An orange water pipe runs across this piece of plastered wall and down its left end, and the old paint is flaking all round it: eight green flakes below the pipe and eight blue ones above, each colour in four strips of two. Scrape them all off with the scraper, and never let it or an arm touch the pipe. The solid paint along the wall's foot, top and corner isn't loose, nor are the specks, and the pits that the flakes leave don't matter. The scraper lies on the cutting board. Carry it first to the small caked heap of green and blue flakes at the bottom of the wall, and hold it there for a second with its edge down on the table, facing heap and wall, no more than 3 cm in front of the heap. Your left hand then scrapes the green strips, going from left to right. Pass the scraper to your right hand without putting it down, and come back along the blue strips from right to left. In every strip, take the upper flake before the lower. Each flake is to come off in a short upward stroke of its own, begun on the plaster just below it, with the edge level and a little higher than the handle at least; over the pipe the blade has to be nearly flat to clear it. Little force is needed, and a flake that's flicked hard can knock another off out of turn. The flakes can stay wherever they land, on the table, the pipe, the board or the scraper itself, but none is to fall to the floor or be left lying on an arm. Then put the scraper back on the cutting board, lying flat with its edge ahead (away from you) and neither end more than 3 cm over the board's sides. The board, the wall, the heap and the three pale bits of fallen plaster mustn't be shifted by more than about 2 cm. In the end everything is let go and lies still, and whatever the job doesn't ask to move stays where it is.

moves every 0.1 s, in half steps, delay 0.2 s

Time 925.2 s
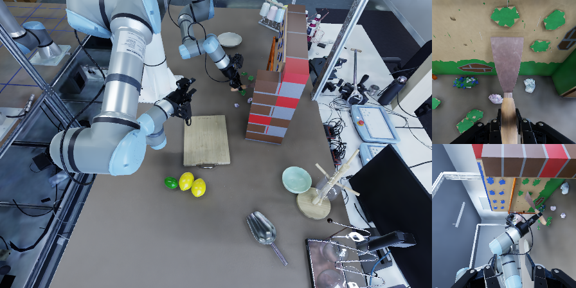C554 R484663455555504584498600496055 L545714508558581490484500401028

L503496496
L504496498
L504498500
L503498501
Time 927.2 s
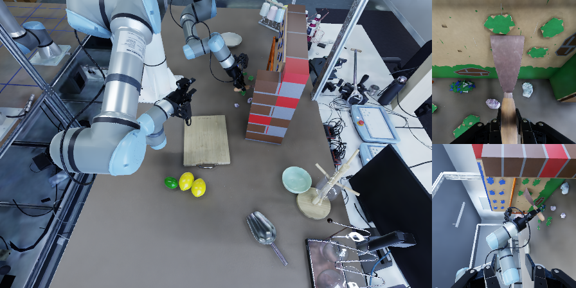C554 R484663455555504584498600496055 L550711506555583490483500401028

L489478501498500492490
L479490502497500490490
L469528505498500492490
L466558508499500494490
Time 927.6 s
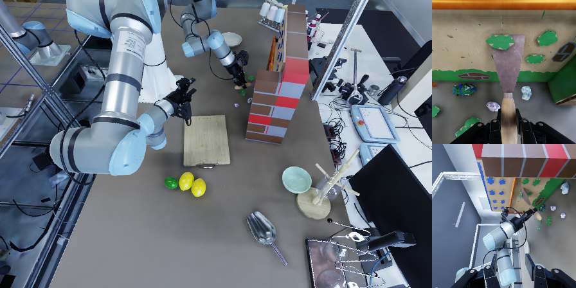C554 R484663455555504584498600496055 L550707505557581490483500401028

L470594507
L475624508501500502490
L484626508501500506490
L490620507503500510490
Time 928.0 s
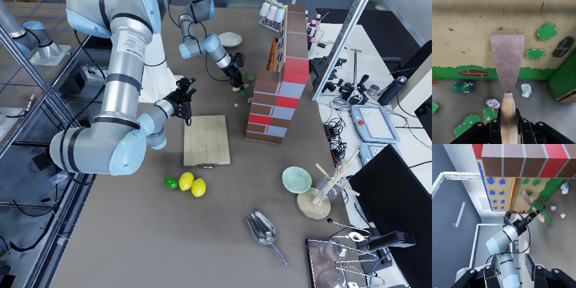C554 R484663455555504584498600496055 L547712506560580489484499401028

L504590503503500510490
L513564500502500508490
L521536493
L530518493
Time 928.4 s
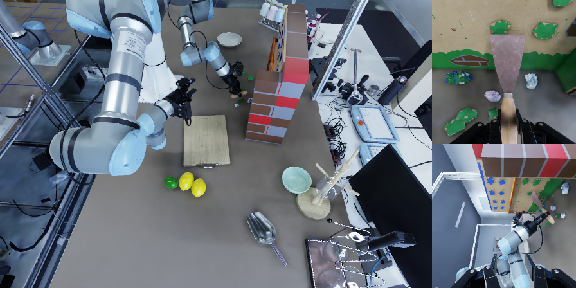C554 R484663455555504584498600496055 L546726507557581490484500401028

L529506494
L524500494
L516490496
L510482497
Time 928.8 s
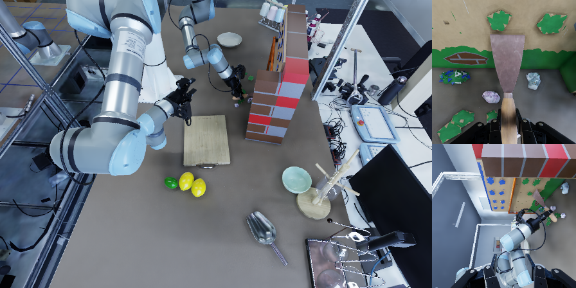C554 R484663455555504584498600496055 L549729507556582491484500401028

L504472498
L501466497
L497464499499502498490
L496466500500502496490
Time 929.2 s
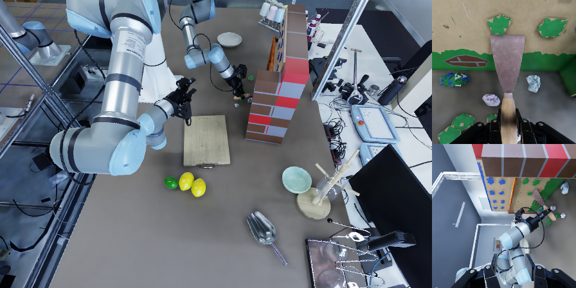C554 R484663455555504584498600496055 L551727506556582491484500401028

L486478503499500494490
L477492507500500491490
L466496495498500492490
L460498483499500494490
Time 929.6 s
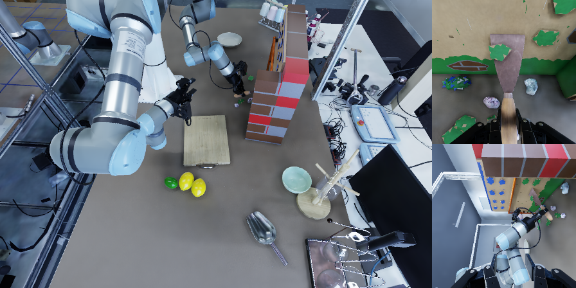C554 R484663455555504584498600496055 L551723506557581490483500401028

L461486455
L460476431
L464462413499500503490
L468454402501500506490
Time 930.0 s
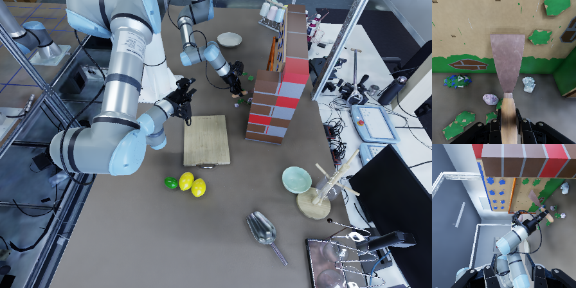C554 R484663455555504584498600496055 L547722504560580490484500401028

L475456416502500508490
L481462429501500511490
L487474453502500508490
L492484471501500506490
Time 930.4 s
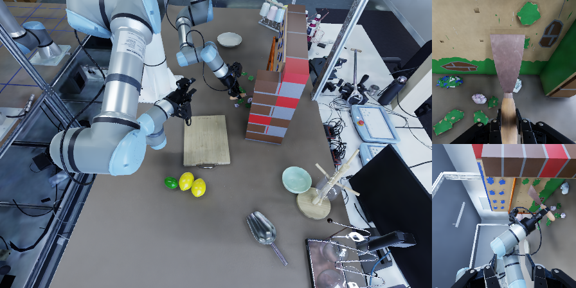C554 R484663455555504584498600496055 L544717494558581490484500401028

L496490484
L500496491
L500498496
hold
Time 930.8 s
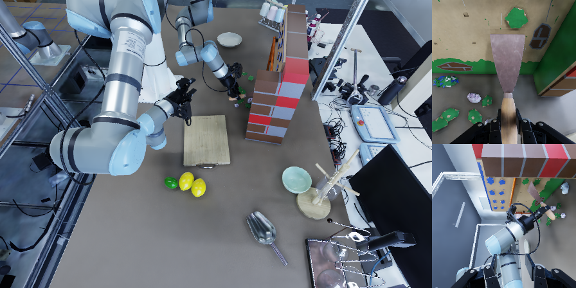C554 R484663455555504584498600496055 L542714489556582490484500401028

hold
hold
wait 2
R500500500500500500533 L508500498501500506490
R500500500500500500533 L519502497502500513490
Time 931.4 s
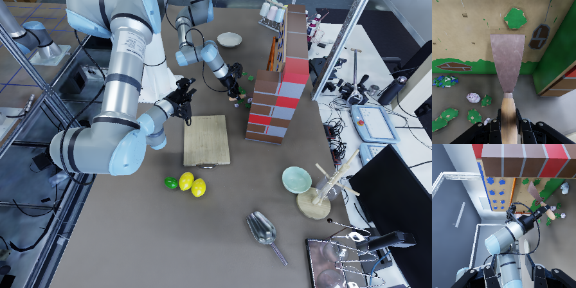C554 R484663455555504584498600496055 L542714489556582490484500401028

R500500500500500500533 L527502495502500513490
R500500500500500500533 L530500493501500511490
R500500500500500500522 L527498495501500506490
R500500500500500500508 L522496495
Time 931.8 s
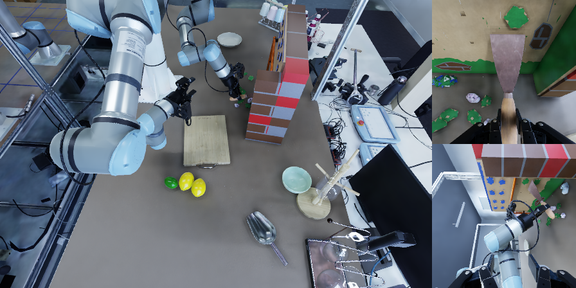C554 R484663455555504584498600496072 L544714489553584491484500401028

L514488497
L508482498
L505472497
L504464500
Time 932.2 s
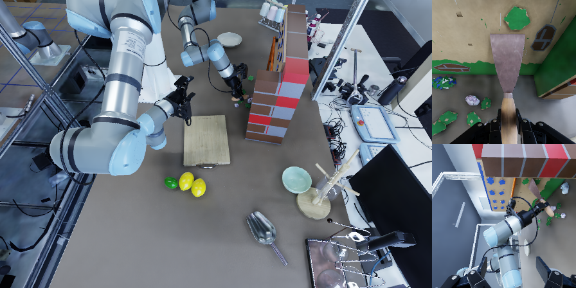C554 R484663455555504584498600496088 L546714488551586491484500401028

L502462499498500496490
L499466498499500494490
L489478501498500492490
L479492504498500492490
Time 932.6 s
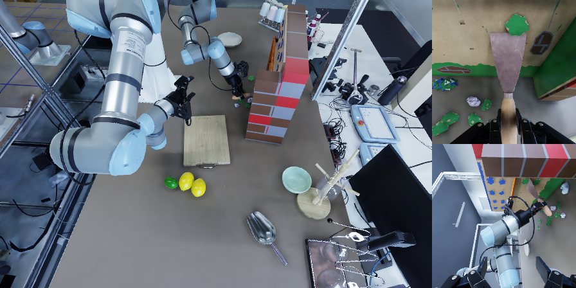C554 R484663455555504584498600496088 L547711488551586491484500401028

L471528508498500492490
L466560513499502494490
L470594516501502497490
L474622516501502502490
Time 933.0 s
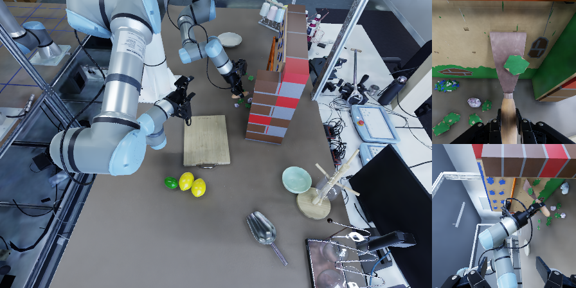C554 R484663455555504584498600496088 L546709488554584491484499401028

L484626517503500505490
L492620515502500508490
L505590509502500508490
L515564503502500508490
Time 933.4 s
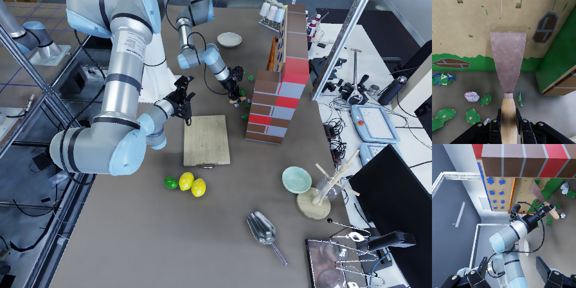C554 R484663455555504584498600496088 L543721490554584491484499401028

L523536497
L531516495
L529506496
L525500496
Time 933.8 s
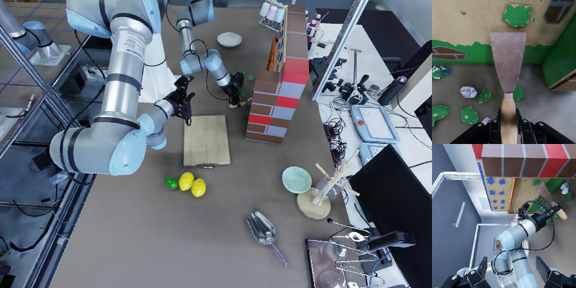C554 R484663455555504584498600496088 L544730491551585491484500401028

L516490496
L510480497
L504472498
L500464500
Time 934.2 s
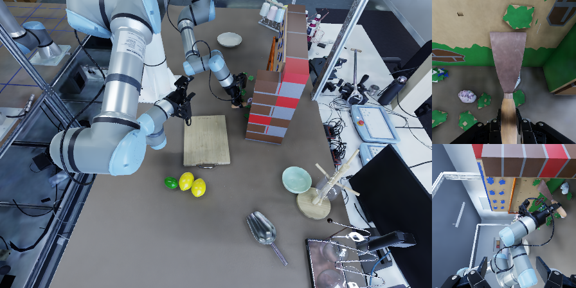C554 R484663455555504584498600496088 L547731490551586492484500401028

L498462501498500496490
L496466502499500494490
L488480506498500492490
L477492507498500492490
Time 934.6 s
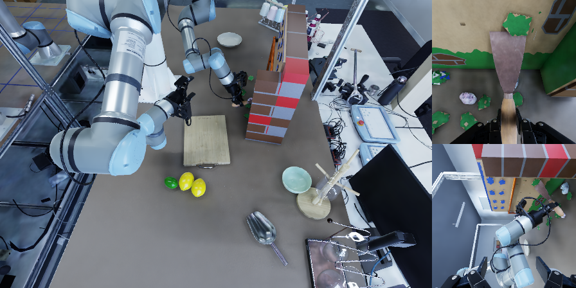C554 R484663455555504584498600496088 L548726490551586491484499401028

L459484512493504499490
L446472517488506508490
L421440525478510523490
L398412533466516535490
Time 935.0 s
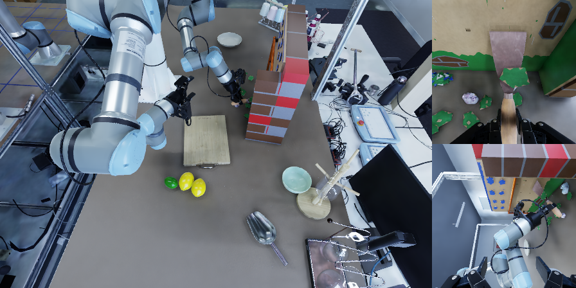C554 R484663455555504584498600496088 L546724490553584490484499401028

L392388535450520544490
L398370537439522547490
L418368529425522546490
L439370520416520541490
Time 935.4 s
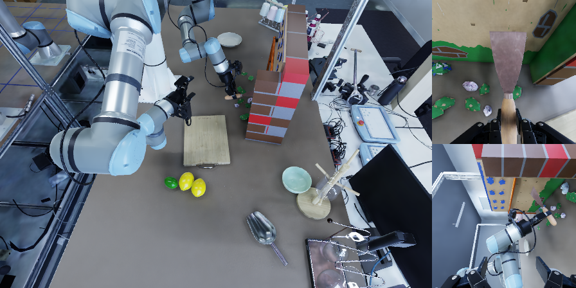C554 R484663455555504584498600496088 L535715493541588476479483404028

L460374514411518537490
L473378509408518536490
R507500510 L481382507407516534490
R513500520 L486386507409516533490
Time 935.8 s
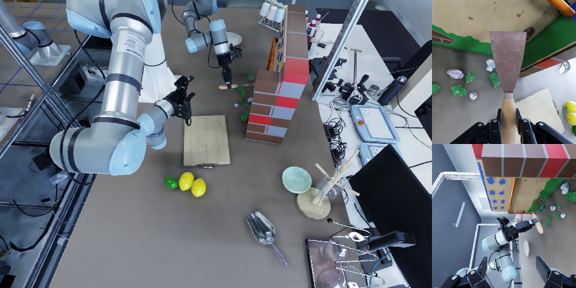C554 R484663455555504584498600496088 L527700495523580444478448417028

R535502551500500500492 L488392511411516532490
R555502580502500499492 L490396512413516531490
R580504616500500500484 L491396514413514531490
R600504642500500500484 L491398514413514531490
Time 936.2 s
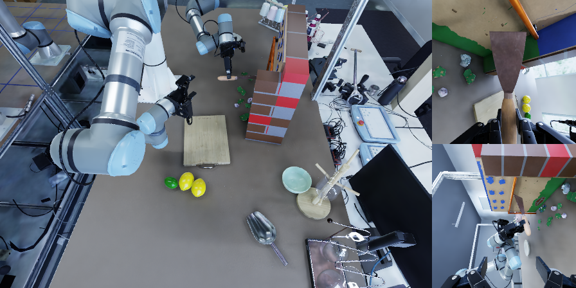C554 R486663458555504584498600496088 L526685495509555417484418445028

R604504649500500500481 L490400512418514529490
R605502646500500500484 L492406511422512527490
R586502620500500500481 L492424511437510521490
R568500593500500500484 L496440509450508517490
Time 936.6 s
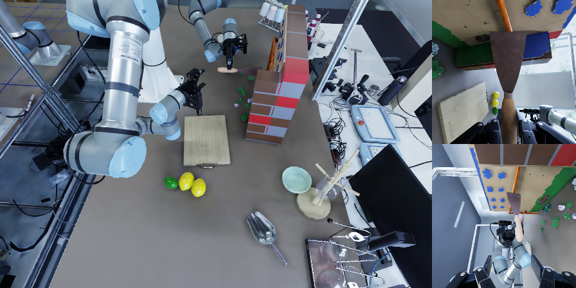C554 R496664473555504584499600496073 L525673495499522402493403478028

R545500560500500500489 L496462506467506510490
R525500536500500500492 L497478504481504507490
R515500520 L496488502490502503490
R507500510 L498494501
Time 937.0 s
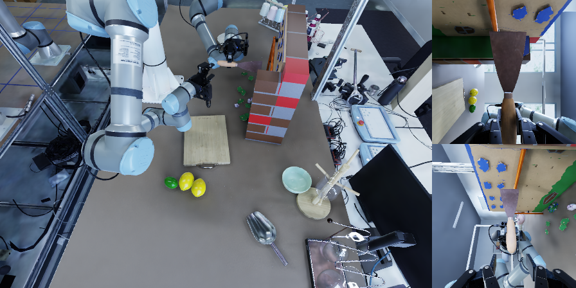C554 R505664485555504584499600496056 L525665496495499400500400501028

R503500505
hold
hold
hold
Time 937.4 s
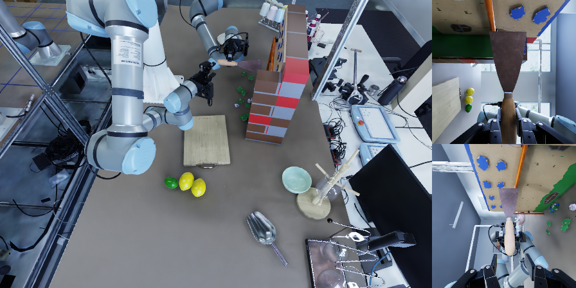C554 R506664487555504584499600496055 L524664497494496400501400504028

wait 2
R505500506500498500493
R508502512500498500493
R522502529500494500493
R533504546500492500490
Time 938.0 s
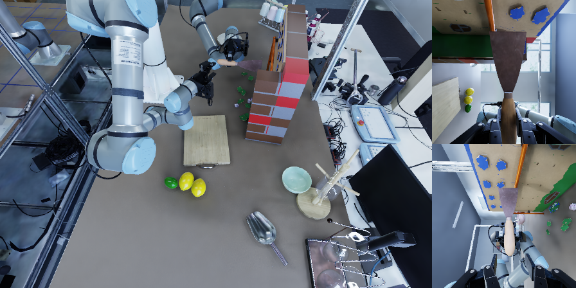C554 R506664487555504584499600496055 L524664497494496400501400504028

R542504559501490502500
R546504568501490502500
R546504568501492502500
R543502566500494500500
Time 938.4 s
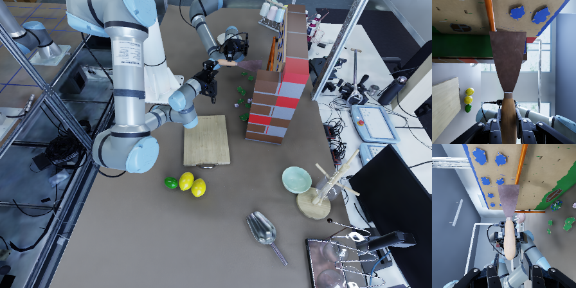C554 R510664492552504585499600496047 L524664496494496400501400504028

R536502556
R528502546
R520500530500498500460
R512500519500498500460
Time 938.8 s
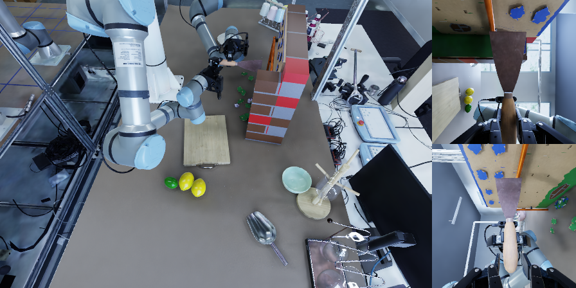C554 R515665500550504587498600497045 L524664496494496400501400504028

R507500510500500500460
R505500504
R502500504500500500466
R501500502500500500471
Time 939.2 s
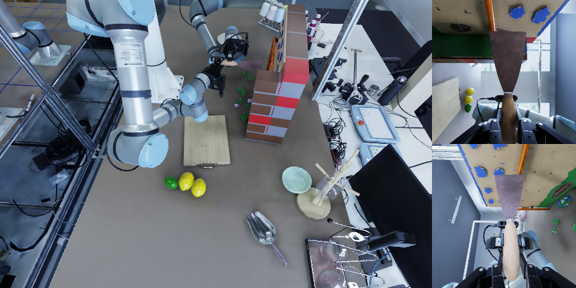C554 R516665503549504587498600497032 L524664496494496400501400504028

R501500502500500500471
R500500500500500500471 L500500500500500500526
L500500500500500500526
L498500501500500500526
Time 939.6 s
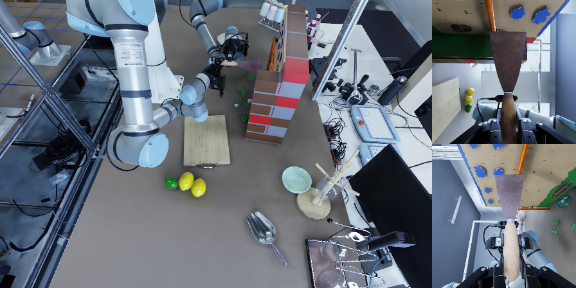C554 R517665503549504587498600496030 L524664497494496400501400504028

L498500501500500500526
L499500512500500500526
L501500524500500500512
L504502561
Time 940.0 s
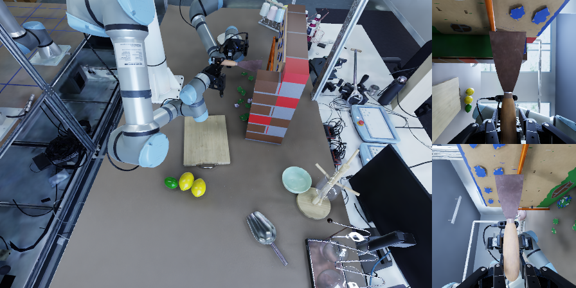C554 R517665503549504587498600496030 L524664497494496400501400504048

L506502596
R503500496496502500490 L512498645500496500500
R504500495488502499490 L514494680500492500500
R506502490473506500490 L514488706500486500500
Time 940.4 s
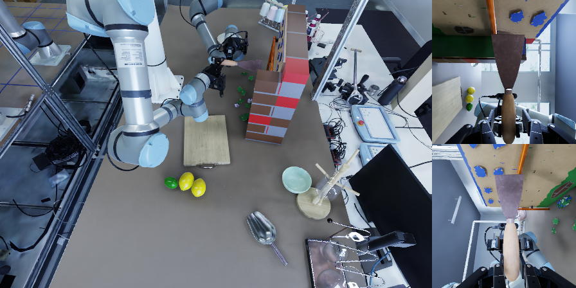C554 R517665503549504587498600496030 L524665503494496400501400504054

R510504484459508499490 L515482722500480500500
R513508477439512500490 L515478731500476500500
R517510471423514499490 L514476733500474500500
R518512466414516499490 L514474736500474500500
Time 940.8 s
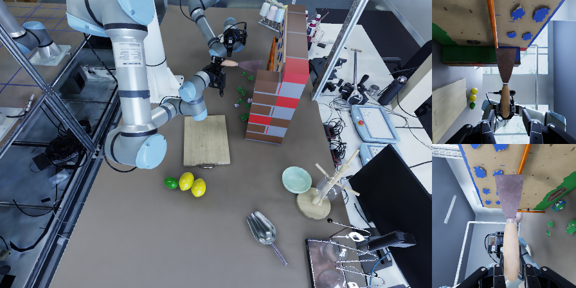C554 R517665502551512585498599487029 L526664526499496400501400504054

R519512463408518500490 L514474736500474500500
R517510460408518500490 L514472738500474500500
R519510459408518500490 L514472738498474501500
R518508457410518499490 L514472736498472501500
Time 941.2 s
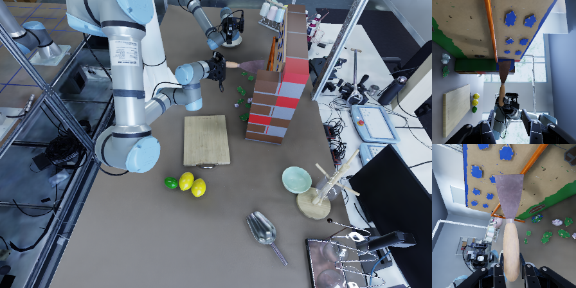C554 R520667499556539573496589455029 L527662555510497401501400504054

R518508457410516499490 L514472736498472501500
R517506460411516498490 L512474716500474500500
R517506460412516500490 L512476698500478500500
R525504458412516500490 L508482656500482500500
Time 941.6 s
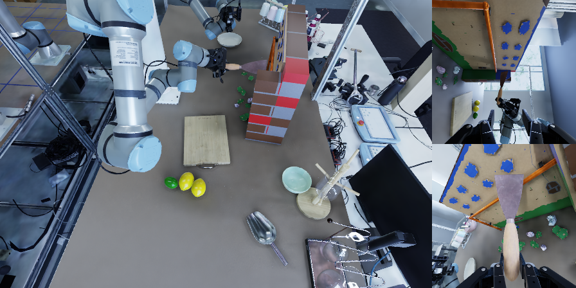C554 R523668494561563548492566425029 L529659583521496402501400504054

R533504456410516499490 L507486618500486500500
R542502456414516499490 L505490576500492500500
R548500457419514499490 L503492546
R543498466435512500490 L503494523
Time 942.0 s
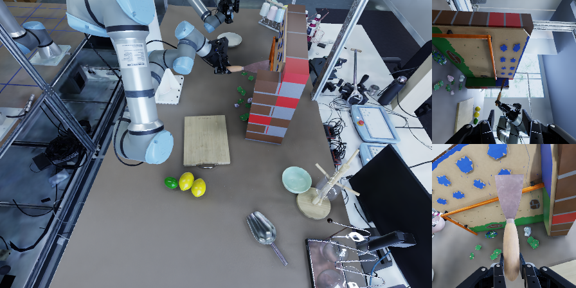C554 R526670490564575518486534407029 L530657603528496404501400504054

R537500472450508499490 L502496513
R527498482468506499490 L501498506
R517498489480504501490 L502498504
R508498494489502501490
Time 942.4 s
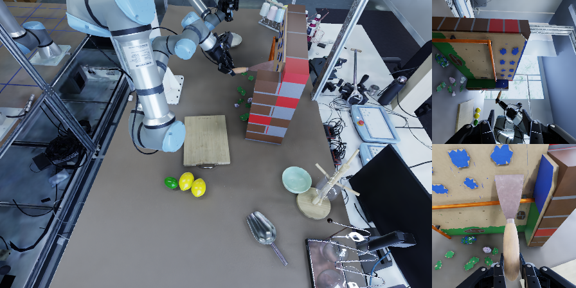C554 R531670485564576492481506402029 L530656607530497405501400504054

R505498497
hold
hold
hold
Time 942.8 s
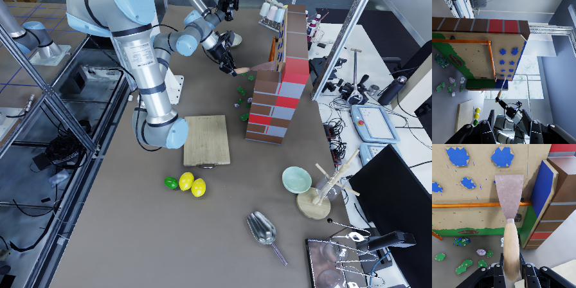C554 R533670484564576487479500402029 L530656608530496405501400504054

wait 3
R508500498
R517498494501498497490
R526498493
R531498491
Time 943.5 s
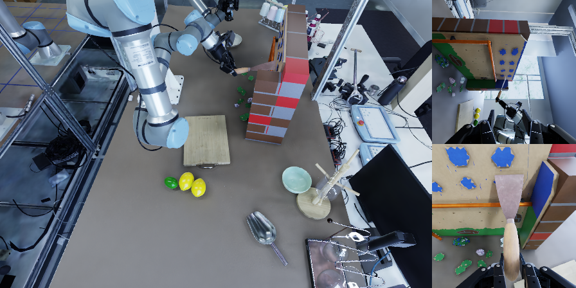C554 R533669484564576486479499402029 L530656608530496405501400504054

R528498493
R521496493
R513490495
R508484498
